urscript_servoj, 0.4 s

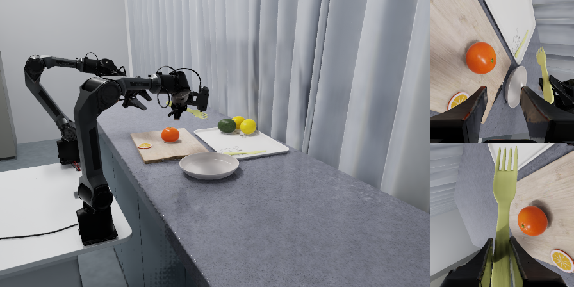R joints 18 95 -80 55 53 29, 364 -32 176, 32 78 -54, -38 -42 -82, 17. L joints -4 66 -49 -56 44 -21, 282 135 163, 59 -60 -55, 36 -42 84, 40. Camera -110 -1232 480, 43 84 -33, 89 -46 0
servoj([0.3118, 1.6566, -1.3895, 0.9642, 0.9266, 0.4999]) # right
rq_move(211) # right
servoj([-0.0689, 1.1469, -0.8545, -0.9809, 0.7721, -0.3633]) # left
rq_move(153) # left

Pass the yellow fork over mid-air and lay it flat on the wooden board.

servoj([0.3259, 1.5616, -1.2283, 1.3189, 0.8640, 0.5089]) # right
rq_move(255) # right
servoj([-0.0843, 1.3417, -1.0332, -1.2472, 0.9568, -0.4078]) # left
